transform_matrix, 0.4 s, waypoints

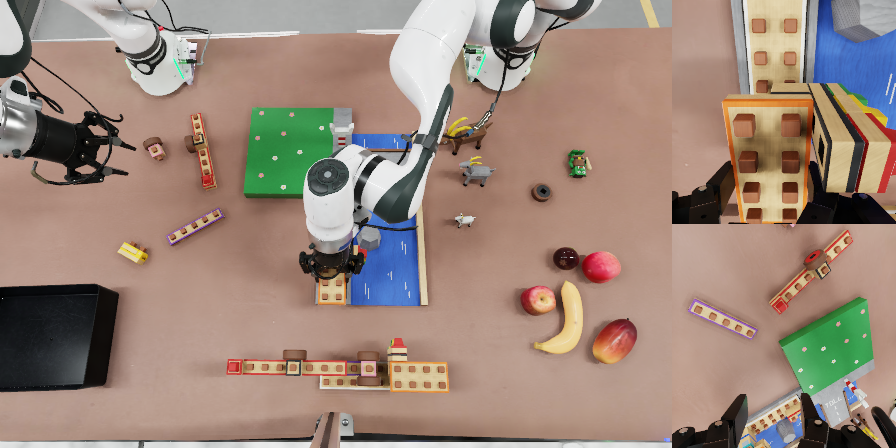R 461 -405 331, -19 45 -88, -87 34 36, 48. L 661 10 119, 27 -1 -96, 2 100 0, 63. Camera 855 34 1047, -33 -1 -94, 0 100 -2
right matrix: -0.454 -0.872 -0.185 0.461 -0.829 0.337 0.447 -0.405 -0.327 0.356 -0.875 0.331; gripper: 0.048
left matrix: -0.964 0.021 0.265 0.661 0.020 1.000 -0.008 0.010 -0.266 -0.002 -0.964 0.119; gripper: 0.063

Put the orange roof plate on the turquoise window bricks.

right matrix: -0.453 -0.873 -0.183 0.461 -0.829 0.336 0.448 -0.404 -0.330 0.354 -0.875 0.331
left matrix: -0.965 0.022 0.262 0.661 0.022 1.000 -0.005 0.011 -0.262 0.001 -0.965 0.115; gripper: 0.023
